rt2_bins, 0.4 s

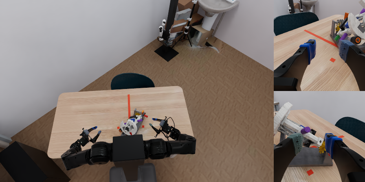R 233 -169 197, 58 81 -2, 81 -58 9, 37. L 214 229 175, 65 -76 0, -76 -65 1, 39. Camera -162 -38 1334, 50 -3 -86, -8 -100 -1

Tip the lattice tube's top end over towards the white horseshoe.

0 124 104 120 135 133 105 154 128 128 128 128 128 128 149
